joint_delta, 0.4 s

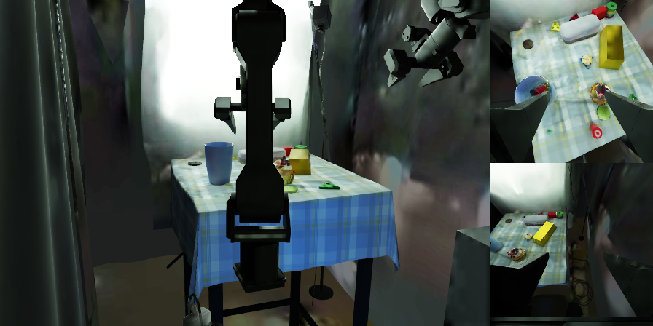R joints 0 70 72 -45 0 1, 348 -250 269, 75 0 -67, -1 -100 -1, 86. L joints -16 109 93 -42 2 3, 463 116 148, 50 -17 -85, -32 -95 0, 86. Camera -508 422 308, 93 -27 -24, -28 -96 0

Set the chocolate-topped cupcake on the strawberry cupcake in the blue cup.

L408463327661483476500
